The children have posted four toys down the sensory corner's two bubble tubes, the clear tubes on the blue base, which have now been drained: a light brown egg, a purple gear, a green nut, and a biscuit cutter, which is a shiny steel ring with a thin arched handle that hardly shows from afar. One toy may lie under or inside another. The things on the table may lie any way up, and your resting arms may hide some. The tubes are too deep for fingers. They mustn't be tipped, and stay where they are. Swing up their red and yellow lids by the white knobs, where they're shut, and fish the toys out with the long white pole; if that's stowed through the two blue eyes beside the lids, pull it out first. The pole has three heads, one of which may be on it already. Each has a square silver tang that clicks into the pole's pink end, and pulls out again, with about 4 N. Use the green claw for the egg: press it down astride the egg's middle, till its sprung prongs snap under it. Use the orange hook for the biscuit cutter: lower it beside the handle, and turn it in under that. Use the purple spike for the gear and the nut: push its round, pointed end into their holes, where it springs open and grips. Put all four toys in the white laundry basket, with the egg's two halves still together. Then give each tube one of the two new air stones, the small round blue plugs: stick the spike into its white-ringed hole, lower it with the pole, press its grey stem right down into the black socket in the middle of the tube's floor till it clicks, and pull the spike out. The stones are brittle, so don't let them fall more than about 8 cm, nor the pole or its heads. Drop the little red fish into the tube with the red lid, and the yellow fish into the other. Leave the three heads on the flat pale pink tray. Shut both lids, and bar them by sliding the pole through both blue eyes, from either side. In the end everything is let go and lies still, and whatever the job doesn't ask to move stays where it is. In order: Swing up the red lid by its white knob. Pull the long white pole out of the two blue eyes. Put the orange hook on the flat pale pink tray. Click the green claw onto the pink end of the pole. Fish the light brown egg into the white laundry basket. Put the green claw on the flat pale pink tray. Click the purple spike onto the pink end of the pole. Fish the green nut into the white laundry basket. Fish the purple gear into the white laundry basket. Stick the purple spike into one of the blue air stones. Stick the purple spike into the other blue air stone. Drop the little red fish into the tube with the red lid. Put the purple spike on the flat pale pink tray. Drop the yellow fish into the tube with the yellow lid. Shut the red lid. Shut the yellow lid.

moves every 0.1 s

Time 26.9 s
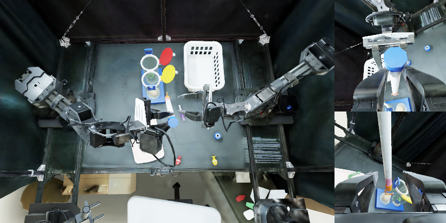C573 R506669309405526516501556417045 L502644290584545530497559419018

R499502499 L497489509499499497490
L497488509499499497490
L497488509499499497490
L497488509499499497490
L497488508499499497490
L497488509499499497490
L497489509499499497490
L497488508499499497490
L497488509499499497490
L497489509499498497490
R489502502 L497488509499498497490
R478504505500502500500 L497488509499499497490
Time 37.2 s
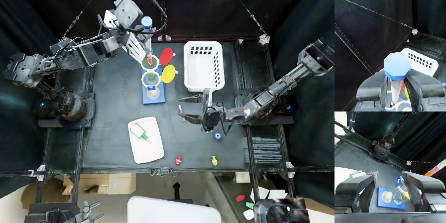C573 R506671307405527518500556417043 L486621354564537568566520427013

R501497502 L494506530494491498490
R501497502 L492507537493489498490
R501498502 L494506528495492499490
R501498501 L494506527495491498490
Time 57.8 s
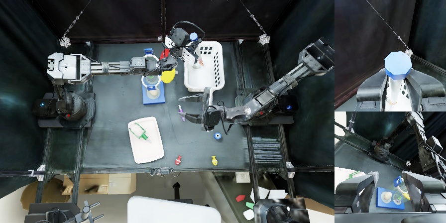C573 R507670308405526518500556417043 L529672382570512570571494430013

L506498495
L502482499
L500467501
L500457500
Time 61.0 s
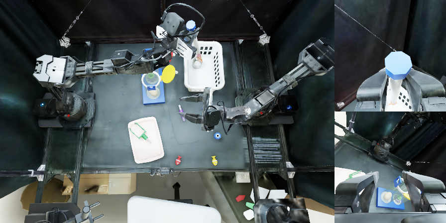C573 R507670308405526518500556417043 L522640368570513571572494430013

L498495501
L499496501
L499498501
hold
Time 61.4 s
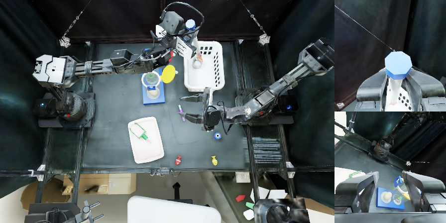C573 R507670308405526518500556417043 L521639368570512571572493430013

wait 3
L494497487504504502490
L489496473509507504490
L489498466510508505490
L491500459510509506490
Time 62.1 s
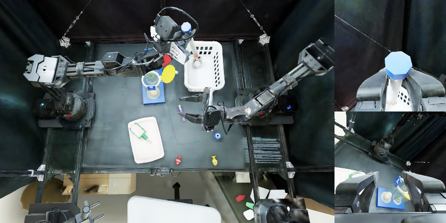C573 R507670308405526518500556417043 L517636362574508567567501426013

L491499458511509506490
L490498459511509506490
L489498458511509506490
L488499459511509506490
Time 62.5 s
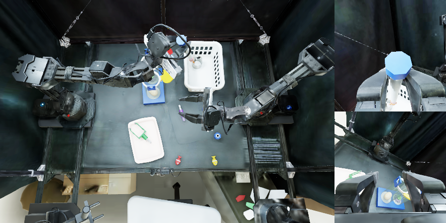C573 R507670308405526518500556417043 L513632348580504560559514421013

L489499460511509506490
L490500459511509507490
L490501459511508507490
L490500459511508506490
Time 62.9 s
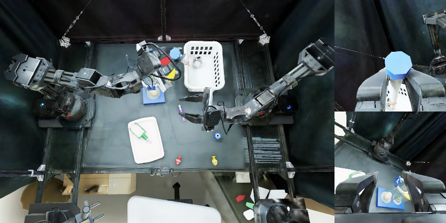C573 R507670308405526518500556417043 L509628337585502553551526418013

R503492511501500498500 L489500458511509506490
R505484521501499496500 L489501458511509507490
R506477529500498496500 L490502459511509507490
R508476527498498495500 L490501457511509507490
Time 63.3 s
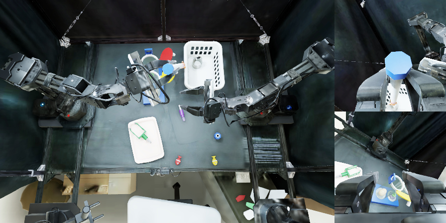C573 R508667315407532517505560420043 L504624322590500543539542418013

R510477524498498494500 L490500459511508506490
R511480521498498493500 L489498458510508506490
R508483519498497493500 L489495457510509506490
R505487518497497493500 L489494459509509505490
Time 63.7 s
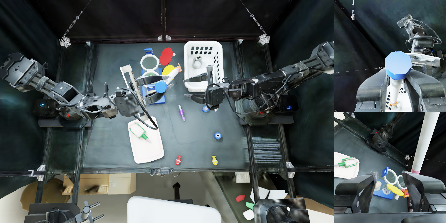C573 R511662323410541515514561422043 L499622308594502534528555421012

R503489515497497494500 L490494463508508504490
R501489510497498497500 L493497471506506504490
R499490511497498499500 L497501481503503503490
R498490512498497500500 L501504489
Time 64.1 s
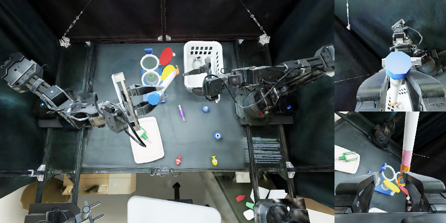C573 R511661327412546513520560423043 L496619301596502529522561423012

R498490513498497500500 L504507492
R498490511497498501500 L505508493
R498491507497498502500 L504507493
R497491505498498502500 L505507493
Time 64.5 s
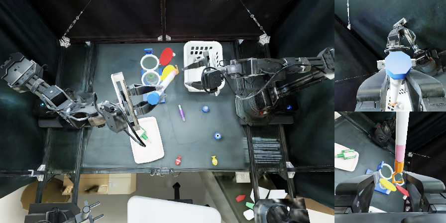C573 R511660332413548511523559423043 L496618301596502529522560423012

R497491505498499502500 L504507494
R498492505 L505508493
R497492504498498502500 L505508493
R497492505 L505508493
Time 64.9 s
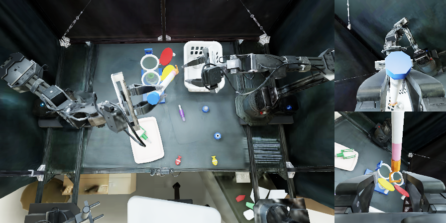C573 R511659335413548509525559423043 L496618301596502529522560423012

R497493503 L505508493
R498494500 L505508493
R498495498 L505508493
R498494498 L505507493
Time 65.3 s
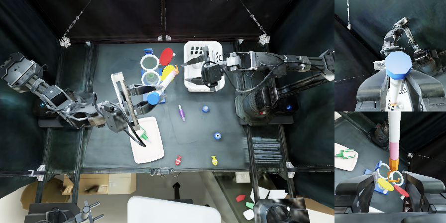C573 R511659336413548509525559423043 L496618301596502529522560423012

R498494498 L505507494
R498494499 L505508494
R498494498 L505508494
R498495498 L505508494
R497495498 L505507493
R498494498 L505508494
R498494498 L503506495
R498494498 L503505495
R497495499 L503505495
R498494498 L503506495
R498494498 L503505495
R498494498 L503505495
R497495498 L503505495
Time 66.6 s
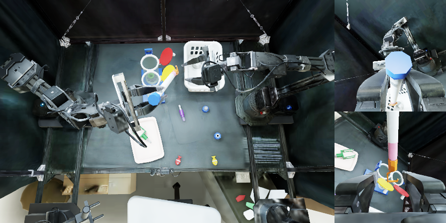C573 R511659336413548509525559423043 L496619301596503529522560423012

R498494499 L503506495
R498496499 L503506495
R498497499 L503506495
R498496499 L503505495
R498497499 L503505495
R498497499 L503505495
R498497499 L503505495
R498497499 L503506495
R498497499 L503506495
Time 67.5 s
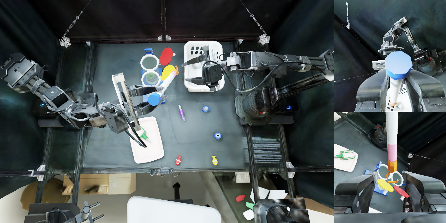C573 R510658335412548508525559423043 L496619301596503529522560423012

R498497500 L503505495
R499498499 L503505496
L503506495
L503505496
R491504502 L503505496
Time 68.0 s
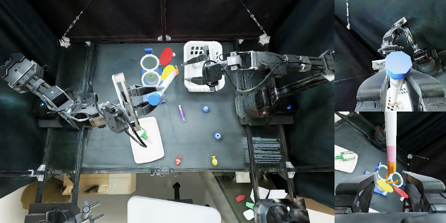C573 R510658335412547508524558423043 L496619301596503529522560423012

R482509504500498499500 L503506495
R479512505 L503505495
R480510505 L503505495
R483508503 L503506495
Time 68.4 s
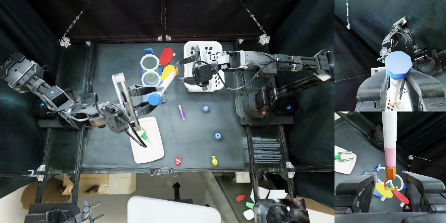C573 R503661337413548507526558423043 L496619301596503529522560423012

R484509502 L503505495
R490505501500500501460 L503506495
R496502500500500500460 L503506495
R499501500500500500471 L503505495
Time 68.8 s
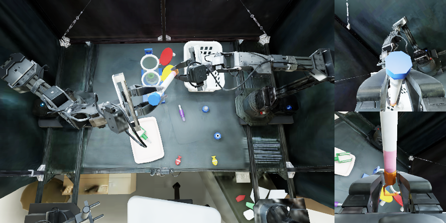C573 R500663337412548507526559423019 L496619301596503529522560423012

R499501500500500500481 L503505495
R499501500499500500481 L503505495
R500501500499500500481 L503506495
R502506504 L503506495
R504512507 L502505497
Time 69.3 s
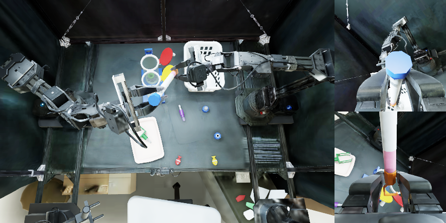C573 R500663337412547506526559423019 L496619300596503529522561424012

R506515510 L502505496
R508518513 L502503496
R509521516 L501502496
R509519514 L501503496
